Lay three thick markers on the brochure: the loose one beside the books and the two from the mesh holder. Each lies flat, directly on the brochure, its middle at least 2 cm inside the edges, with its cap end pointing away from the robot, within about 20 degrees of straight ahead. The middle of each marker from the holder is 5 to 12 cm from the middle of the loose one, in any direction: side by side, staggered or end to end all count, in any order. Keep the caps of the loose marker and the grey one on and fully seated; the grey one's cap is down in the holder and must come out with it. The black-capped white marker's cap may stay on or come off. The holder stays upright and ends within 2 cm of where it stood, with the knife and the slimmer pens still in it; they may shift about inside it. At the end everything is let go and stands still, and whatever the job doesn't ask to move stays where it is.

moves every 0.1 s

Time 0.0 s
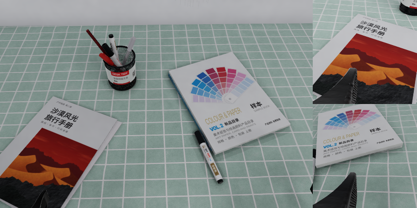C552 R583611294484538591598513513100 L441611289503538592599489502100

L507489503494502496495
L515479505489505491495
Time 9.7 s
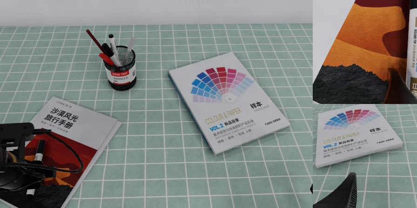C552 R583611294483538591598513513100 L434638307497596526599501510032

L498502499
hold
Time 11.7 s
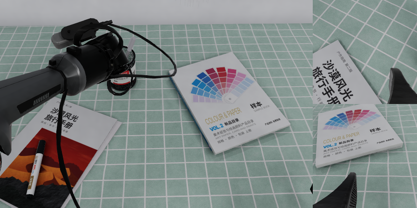C552 R583611294483538591598513513100 L464609363462571559581496558028

L553464536534483496500
L542470529529485495500
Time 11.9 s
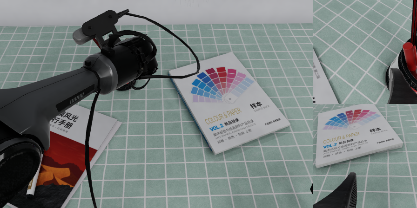C552 R583611294483538591598513513100 L473605370458561567576483563028

L530477525524486495500
L507492522514487498500
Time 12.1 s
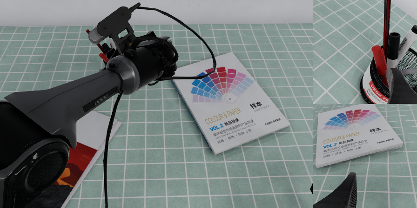C552 R583611294483538591598513513100 L479603374455554571571473565028

L491503521506488501500
L485507518501490502500
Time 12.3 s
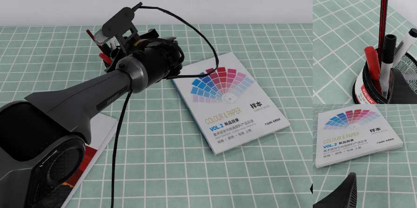C552 R583611294483538591598513513100 L478606378452552570567471568028

L482506515500491502500
L486501508500494502500
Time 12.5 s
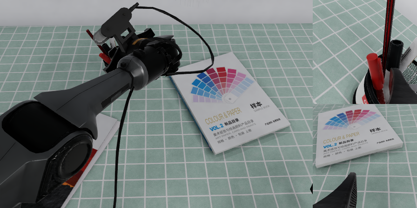C552 R583611294483538591598513513100 L476608381448552568565471571028

L492497502500496501500
L496494499
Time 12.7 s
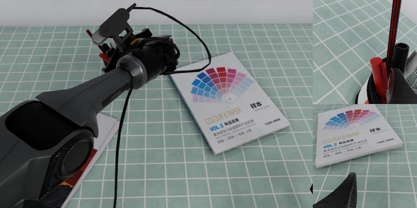C552 R583611294483538591598513513100 L475609381447552567564472572028

L497492498
L498492498
